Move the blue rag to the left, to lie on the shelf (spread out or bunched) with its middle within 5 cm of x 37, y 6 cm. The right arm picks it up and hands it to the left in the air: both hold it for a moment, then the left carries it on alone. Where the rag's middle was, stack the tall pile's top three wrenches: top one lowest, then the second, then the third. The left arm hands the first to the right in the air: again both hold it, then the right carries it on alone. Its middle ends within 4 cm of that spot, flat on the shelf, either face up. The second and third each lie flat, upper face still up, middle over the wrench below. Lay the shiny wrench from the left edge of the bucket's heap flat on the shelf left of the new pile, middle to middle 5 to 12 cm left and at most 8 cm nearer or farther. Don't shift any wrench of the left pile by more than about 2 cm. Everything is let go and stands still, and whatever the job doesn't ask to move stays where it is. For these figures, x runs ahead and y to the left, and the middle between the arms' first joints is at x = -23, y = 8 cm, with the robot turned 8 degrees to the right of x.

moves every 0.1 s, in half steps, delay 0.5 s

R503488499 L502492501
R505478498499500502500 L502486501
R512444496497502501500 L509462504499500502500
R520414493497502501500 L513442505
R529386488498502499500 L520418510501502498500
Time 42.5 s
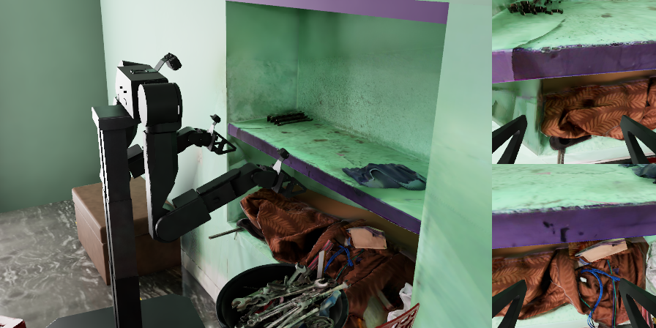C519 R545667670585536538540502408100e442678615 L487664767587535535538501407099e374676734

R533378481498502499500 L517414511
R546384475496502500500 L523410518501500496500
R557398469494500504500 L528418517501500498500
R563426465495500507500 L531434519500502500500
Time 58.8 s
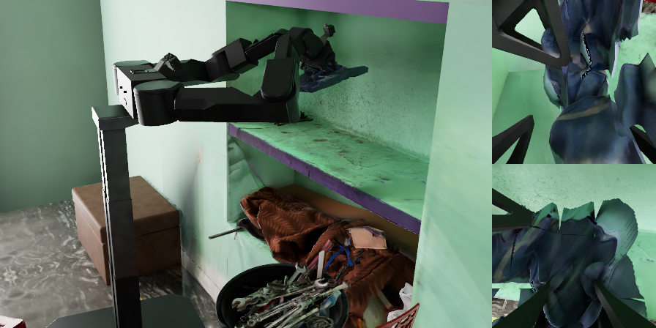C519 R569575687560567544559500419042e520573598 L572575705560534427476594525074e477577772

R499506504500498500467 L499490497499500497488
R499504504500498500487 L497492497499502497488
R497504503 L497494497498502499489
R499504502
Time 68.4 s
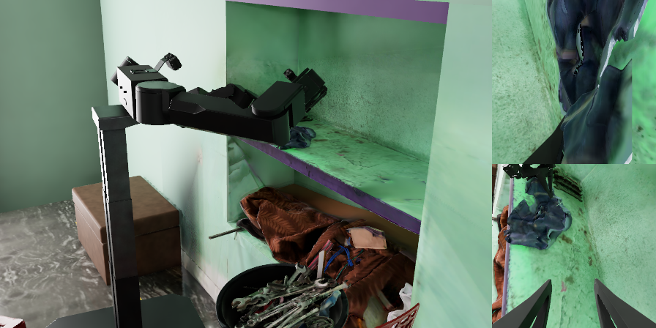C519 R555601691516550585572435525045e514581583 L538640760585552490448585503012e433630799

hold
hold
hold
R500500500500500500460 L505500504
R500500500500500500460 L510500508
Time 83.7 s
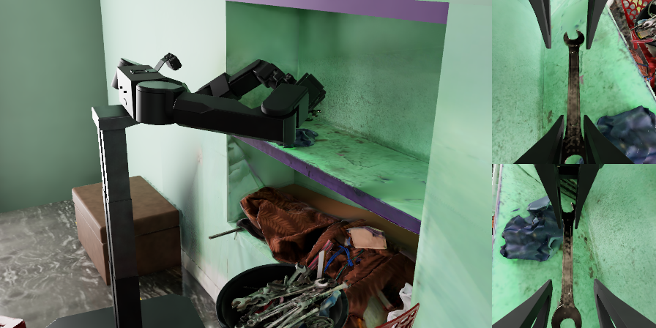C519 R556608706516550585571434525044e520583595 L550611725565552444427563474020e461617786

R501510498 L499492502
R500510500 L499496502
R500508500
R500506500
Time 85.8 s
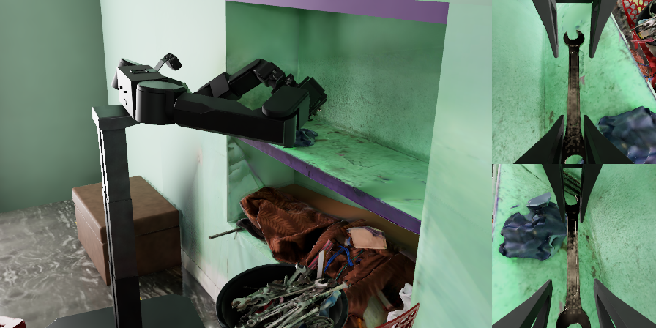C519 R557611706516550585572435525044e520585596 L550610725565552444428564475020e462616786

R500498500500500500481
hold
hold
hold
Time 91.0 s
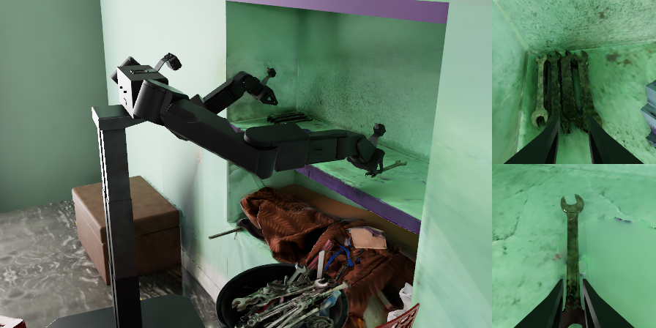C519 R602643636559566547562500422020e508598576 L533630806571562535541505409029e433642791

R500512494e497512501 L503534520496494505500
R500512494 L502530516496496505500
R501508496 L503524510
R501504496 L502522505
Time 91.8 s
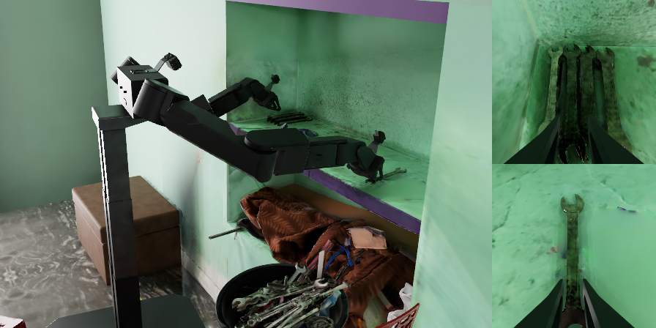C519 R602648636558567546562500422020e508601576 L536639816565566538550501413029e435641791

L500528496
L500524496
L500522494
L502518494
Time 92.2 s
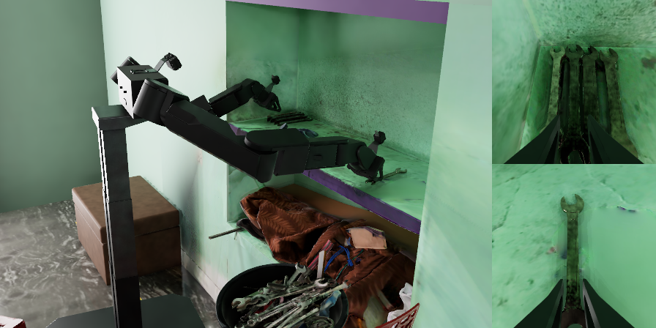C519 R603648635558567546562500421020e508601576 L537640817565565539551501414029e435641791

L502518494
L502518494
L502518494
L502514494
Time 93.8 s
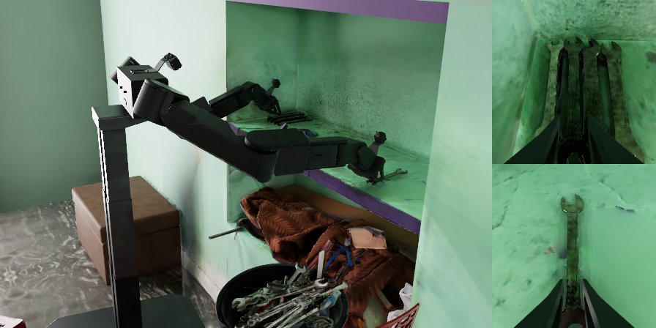C519 R603648635559567546562500421020e508601576 L537644817565566538550500414029e434642790

R498496499 L500508500
R498486499 L500506500
R496472499
R495462496
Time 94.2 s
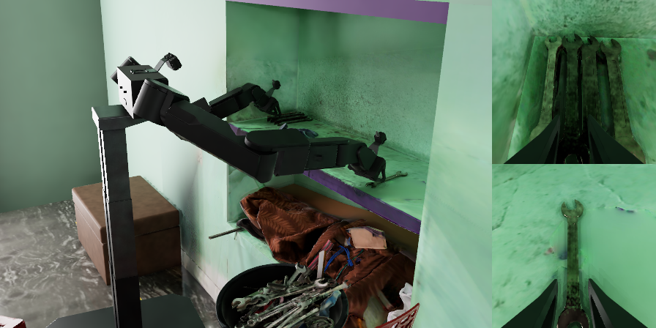C519 R603648635559567546562500421033e508601576 L537645816565566538550500414029e434643790

R494456500
R493460495
R495474496
R493478497
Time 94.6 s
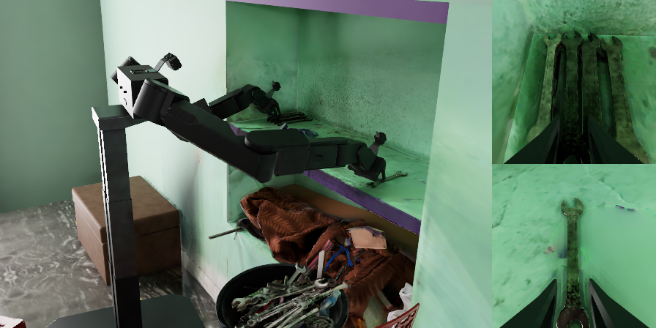C519 R603648635558568545561500421034e508601576 L537647816565566538550500414029e434643790

R491476496
R490472494
R492470493
R491474494
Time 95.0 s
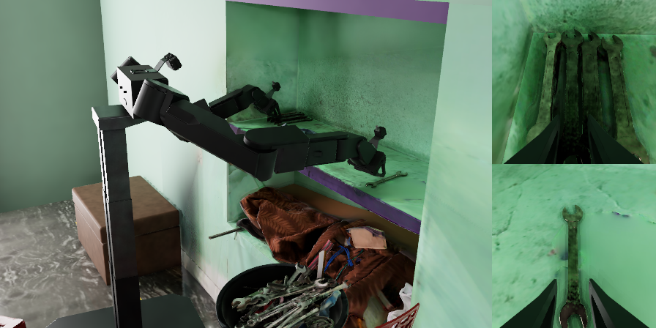C519 R602643635558567545561499421034e507599575 L537647816564566538550500414029e434643789

R493478497
R494484498
R496486499
R496486499
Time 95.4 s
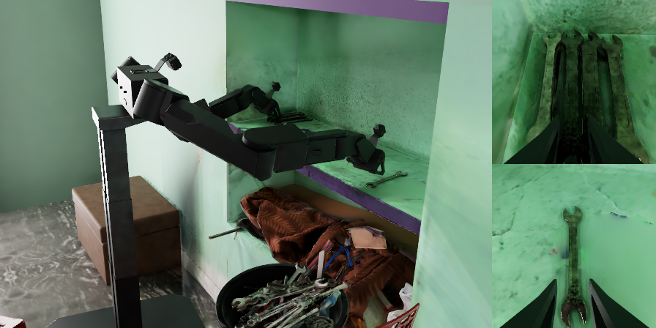C519 R601642634558568545561500421034e507599574 L537647816564566538550500414029e434643789

R496486499
R496486499
R499490497
R499496497
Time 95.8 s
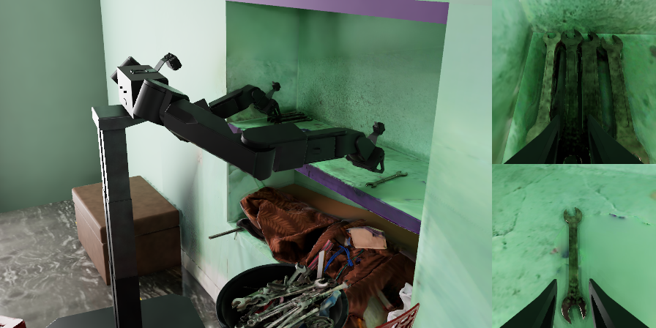C519 R601640634558568545562499421034e506598573 L537647816564567538550500414029e434643789

hold
hold
hold
hold
L500500500500500500471
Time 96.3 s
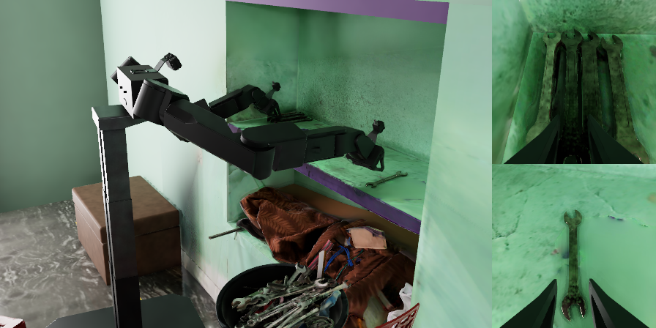C519 R601639634559567546562500421034e506598573 L537647816564567538550500414029e434643789

L500500500500500500471
L500500500500500500480
L500500500500500500480
L500500500500500500480
L502498501
L502494501501500496490
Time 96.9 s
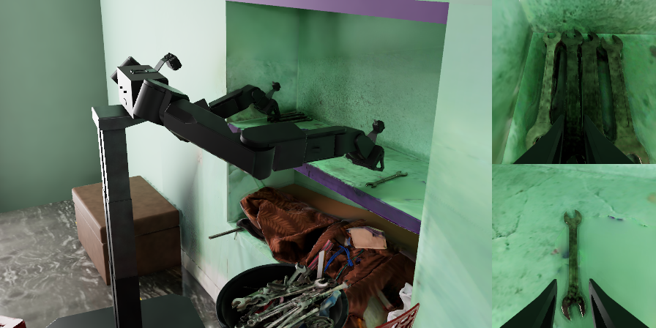C519 R601639633559567546562500421034e506597573 L537647816564566538550500414021e434643789

L501482503502500494490
L501470503504500491490
L498450495507502488490
L495432485510504487490
L486422469511508487490
L480422462513510490490
L483434466513510490490
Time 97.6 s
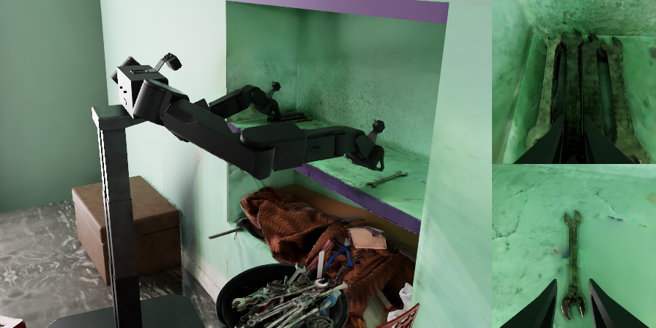C519 R601638633559567546562500421034e506597573 L537647817565565538550500414020e434643789

R496496505501496498500 L485442457512514492490
R494494510499494497500 L483448446513516494490
R492494510497494497500 L483448444513516494490
R482484523497486490500 L490450438516522493490
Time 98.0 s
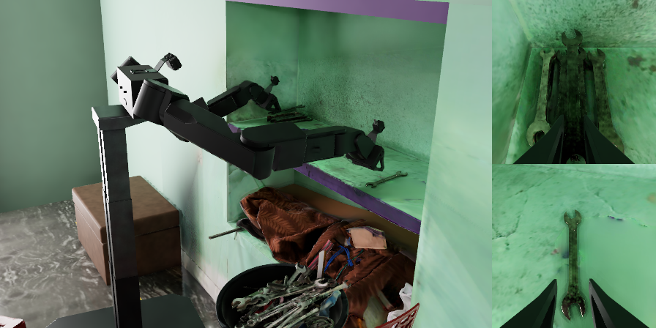C519 R601638633559567546562500421034e506597573 L536638812570561538547501412020e433643790

R473478535496480488500 L495452436518528492490
R480486524497486492500 L495464459513518494490
R475480535496482488500 L500474461513520494490
R466476543494474483500 L506476453515528495490
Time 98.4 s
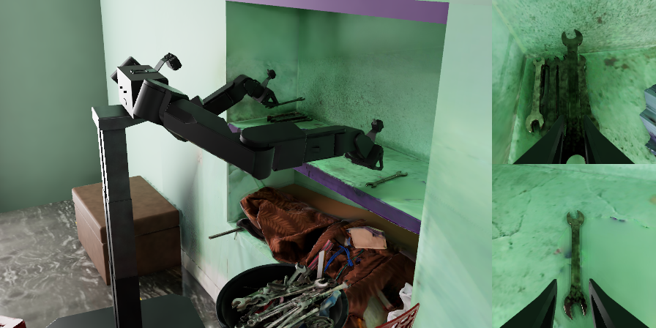C519 R600638634558566547563499423034e505597572 L534630803574557535539505408020e432643791

R471480536496480488500 L501478464510520495490e493482519
R472480538496480488500 L505476465511520494490e495480517
R465476544493472484500 L509468456516528493490
R471480536495480490500 L507468466511520494490
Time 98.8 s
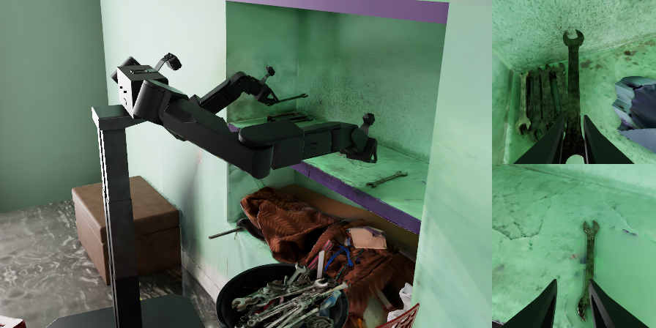C519 R596634640557563552571494430034e504596571 L534624792580552528525513404020e431642792

R473478537496482488505 L508468464512522492490
R466478543494474483505 L509468454514530492490
R471480536496480488500 L506472468510518495490
R473478537496480488500e504508506 L507472471511518494490
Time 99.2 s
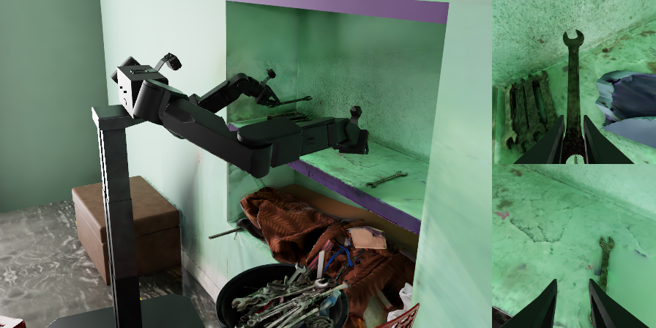C519 R590629648554559560580484443034e504595570 L536624784585550517508520402020e430640794

R465476546495472485500e507508509 L511474455514528492490
R475476542500480489500 L508478469510520495490
R469482552496478488500 L510476474510518495490
R461474560496472483500 L513478462512526496490
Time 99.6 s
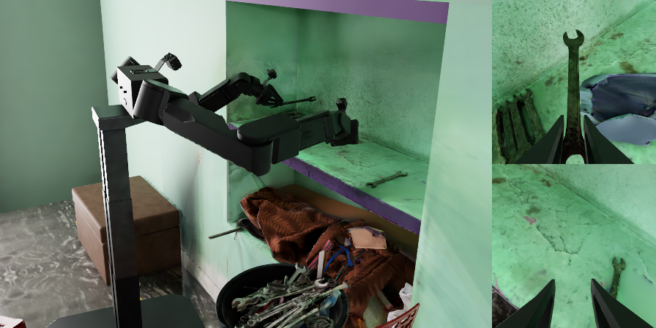C519 R584624655550556566586474456038e504594570 L538622775588548506491528404020e431637795

R469476550498478488500 L510478474510518495490
R469478552496476488500 L511478472509518495490
R463476556496472483500 L512482458512526496490
R472476549501478487500 L512478470510518497490
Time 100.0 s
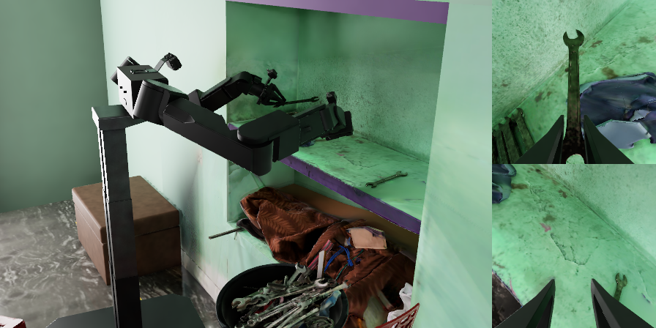C519 R578620660545555571589466469038e504594571 L540620766589545495477535409020e433635796

R467478551498476488504 L514474469509518495490
R464474553493474484504 L515478450511528494490
R472474549499480487500 L514480460508520497490
R466474553499476487500e521506528 L514476460508520497490
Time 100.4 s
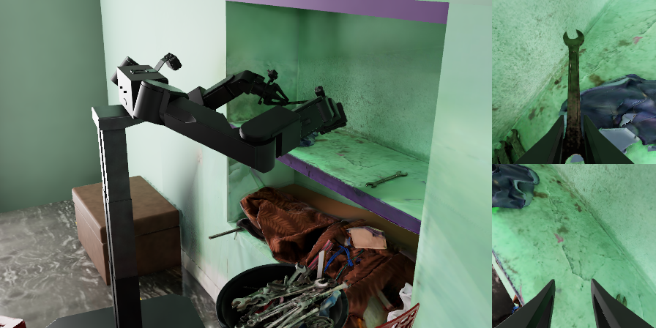C519 R572615668539553576589456485038e506593573 L542618759588545484463543418020e436631797

R462476554495472485500 L514478454510528495490
R474476550500480489500 L515478463506520496490
R475480553498480488500 L516476459508520497490
R469482557495476485500 L514480448512530496490
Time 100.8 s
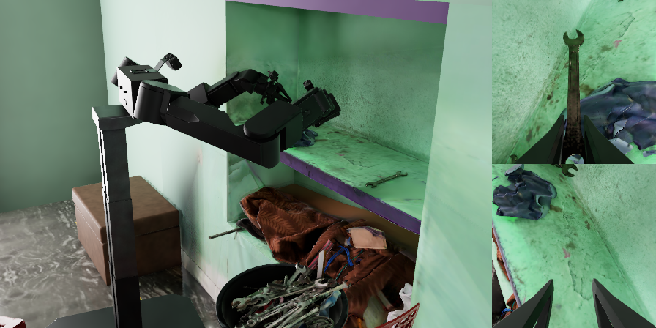C519 R566610676531551580586448500041e509592576 L544617751585545473451550429020e440627797

R471488579499478487500 L522472440514534492490e551464479
R480500578501484492500 L522470444514530492490e550466477
R486510552499490497500 L517480468508516497490
R500516539 L513484479507512498490
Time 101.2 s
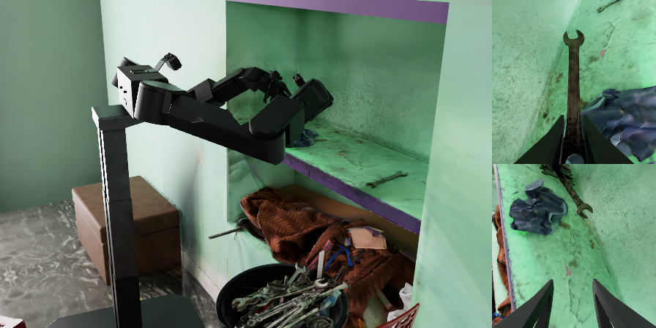C519 R560606684523552583580441514041e512592581 L546615743581546463441555441020e446622796

R508524535 L510486480507512498490
R506526539 L513482477506512496490
R509526532 L509482478504510495490
R513528520 L507486488503506497490
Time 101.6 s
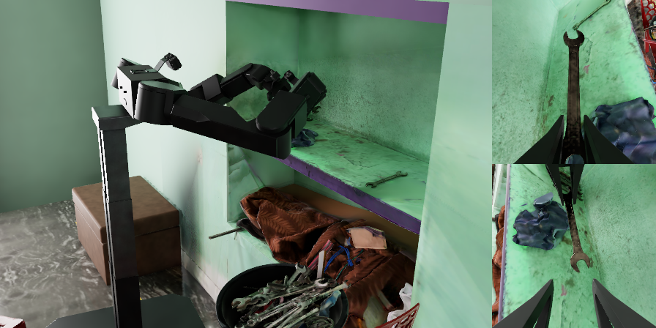C519 R555604696516551585572435525041e517591588 L548613732572549450431561461020e454616793

R515528517 L506486491503504497490
R512526518 L506484491503504497490
R512526518 L504484489504504495490
R509524514 L506484491
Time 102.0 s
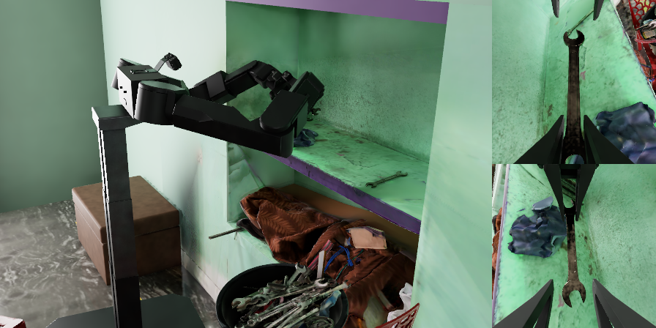C519 R554605702516550585571434526041e519592592 L549612728567550446428563469020e457613791

R512524513 L503486493
R513524511 L502486494
R511522511 L501486496
R507518509e504518512 L501486496
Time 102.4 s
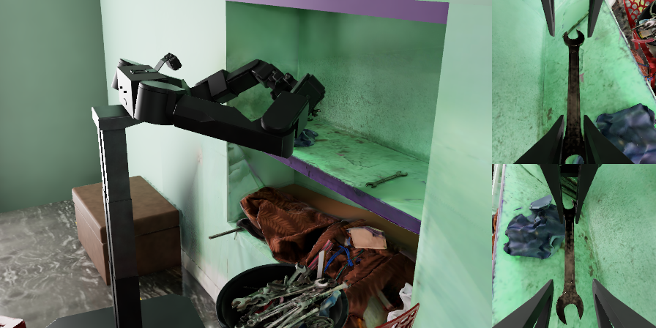C519 R556607704516551585571434526041e520593595 L550612726566552445428563473020e459612791

R506516507e503516510 L501486496
R505514509 L501488496
R509510506 L501494498
R509510506
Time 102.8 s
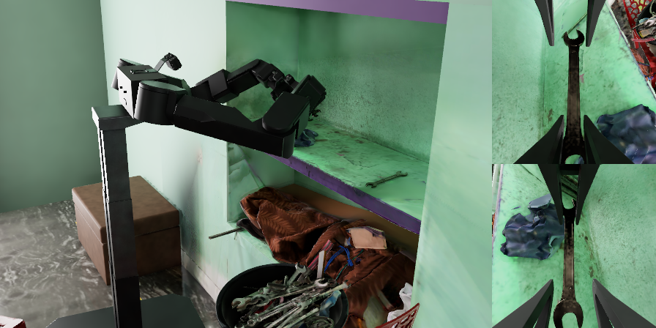C519 R557608705516551585571434526041e520594596 L550612726566552445428564474020e459611790

R504508506
R501506503
hold
hold
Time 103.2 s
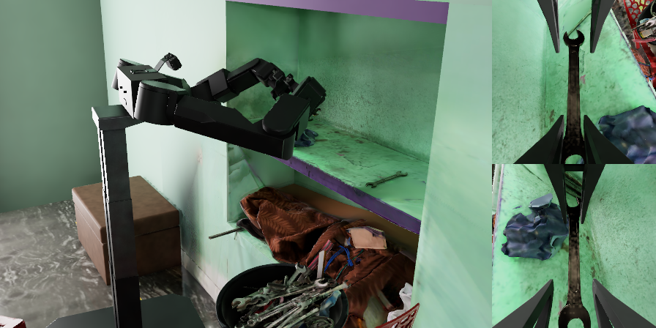C519 R557610706516551585571435526041e521595597 L550610726566551445428564474020e460611790

hold
hold
hold
R500500500500500500460
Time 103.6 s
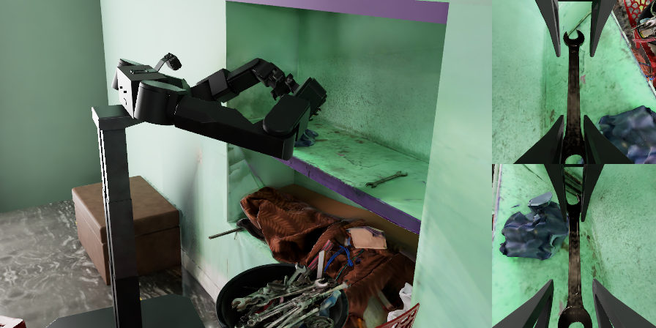C519 R557611706516551584572435526041e521596597 L550610726566551445428565474020e460611790

R500500500500500500460
R499500502500500500475
R499500502500500500481
R499500502500500500481
R499500502500500500481
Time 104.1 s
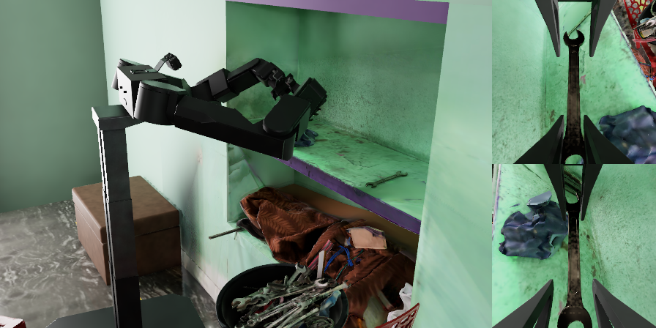C519 R558611706516551584572435526034e521596597 L550610726566551445428565474020e460611790

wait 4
L500500500500502500514
L500500500500502500514
L500498500498500499513
hold
R502498494 L498508499
R502498494 L498504499
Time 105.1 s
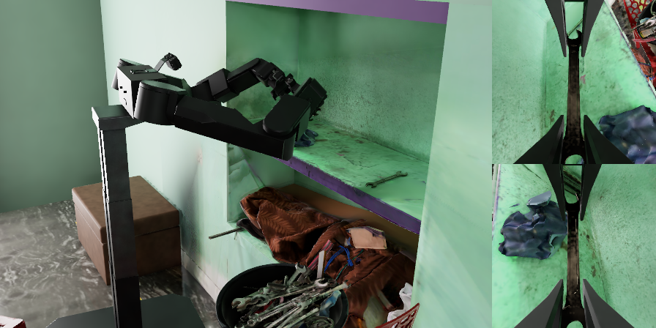C519 R558611706516551584572435526020e521596597 L550610725566551445428565474020e460611790

R502498494
hold
hold
L491496505
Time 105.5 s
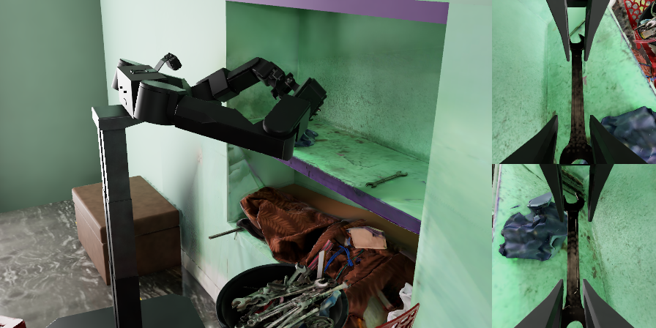C519 R557611707515551584572435526020e521596598 L550609725566551445429565474033e460610790

L483488511
R505502487 L469476529
R510502474 L460470553
R525504454501506503490 L461476573500490500500
R533506442502510505490 L464482574496484500500
R528506455501508503490 L476488544496492499500
R534508453502514507490 L483506538496486500500
R536508447505520510490 L488510542490476503500
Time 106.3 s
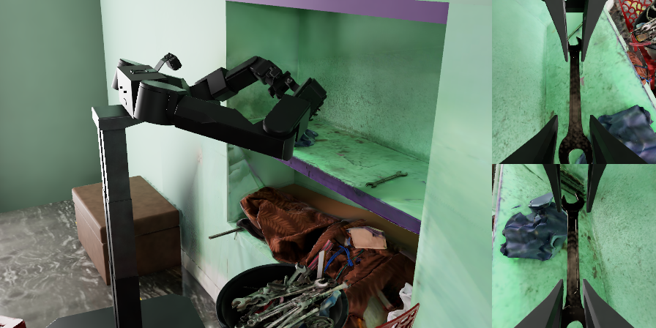C519 R557611706515551585572436527020e521596597 L547608728565551443428564474033e457610792

R532508450505518510490 L481510531492484503500
R536514446504524512490 L485512539492480503500
R537514450506530517490 L488506541487472501500
R539520440505532519490 L484516547486468503500
